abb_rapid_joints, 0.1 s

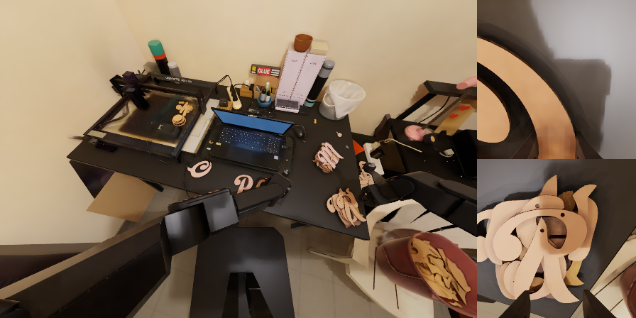R joints 10 69 25 -96 -64 -4 59, 355 -462 108, 2 0 -100, 21 -98 0, 34. L joints 23 7 -74 67 27 31 -79, 388 -118 15, 0 -1 -100, -62 -78 0, 24. Torso joints 13. Base. Camera 217 27 644, 50 -1 -86, 0 -100 1
T_ROB_R: MoveAbsJ [10.3,68.7,24.6,-96.1,-63.8,-4.3,58.6], vmax, fine, tool0;
T_ROB_R: g_MoveTo 34.1;
T_ROB_L: MoveAbsJ [23.4,6.5,-74.3,67.3,26.9,30.8,-78.9], vmax, fine, tool0;
T_ROB_L: g_MoveTo 23.7;
Set_torso [13.3];
Set_base [0.0,0.0,0.0];

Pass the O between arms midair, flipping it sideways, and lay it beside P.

T_ROB_R: g_MoveTo 35.6;
T_ROB_L: MoveAbsJ [23.5,6.5,-74.3,67.3,26.9,30.8,-78.9], vmax, fine, tool0;
T_ROB_L: g_MoveTo 18.3;
